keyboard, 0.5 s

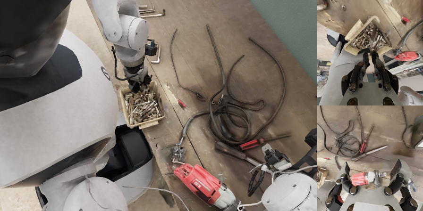R 334 555 30, 44 82 36, 65 -1 -76, 120. L -60 667 296, 10 97 -21, 91 -17 -38, 5. Camera 775, 0 94 33, 100 0 0

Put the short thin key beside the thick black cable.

L> d25 r4 w51 k3 q9 l5 x5
